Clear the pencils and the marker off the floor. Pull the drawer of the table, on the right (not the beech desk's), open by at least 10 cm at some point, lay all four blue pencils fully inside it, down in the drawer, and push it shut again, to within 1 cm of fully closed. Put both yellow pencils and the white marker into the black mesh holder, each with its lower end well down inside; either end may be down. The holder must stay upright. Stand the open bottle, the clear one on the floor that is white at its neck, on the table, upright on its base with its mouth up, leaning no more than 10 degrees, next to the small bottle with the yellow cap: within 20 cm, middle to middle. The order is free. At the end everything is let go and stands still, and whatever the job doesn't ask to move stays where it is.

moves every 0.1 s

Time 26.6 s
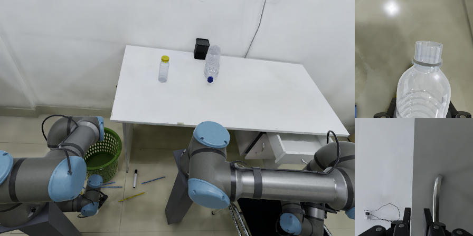C549 R700700365525461589498592540018 L413856355475596484464476410056

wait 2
L496495500500498502490
L483480501499494506490
L466457502498488513490
L449432501497483519490
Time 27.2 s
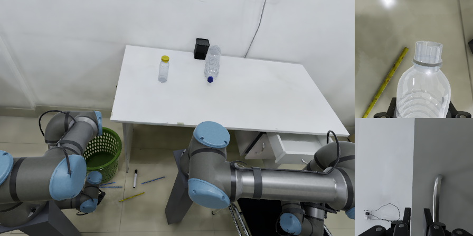C549 R700700365525461589498592540018 L406846356467592480475471407056

L439411497497479524490
L433395491497477526490
L433383485498478528490
L437378480498480528490
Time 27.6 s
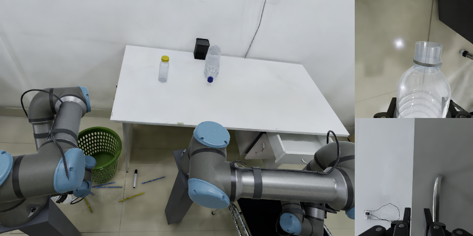C549 R700700365525461589498592540018 L382808352446577466512466407056

L445381477499482527490
L456393478499485524490
L468415481499489519490
L481445487499494512490
